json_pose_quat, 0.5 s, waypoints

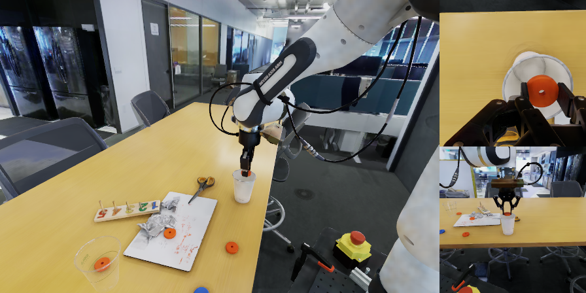R 487 -131 131, -1 0 -100, -39 92 0, 37. Camera 115 451 547, 59 -68 -42, -74 -67 3
{"arm": {"position": [0.487, -0.131, 0.131], "rotation": [0.004, 0.199, -0.980, 0.001], "gripper": 0.037}}

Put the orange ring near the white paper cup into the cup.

{"arm": {"position": [0.493, -0.131, 0.084], "rotation": [-0.001, 0.199, -0.980, 0.001], "gripper": 0.051}}
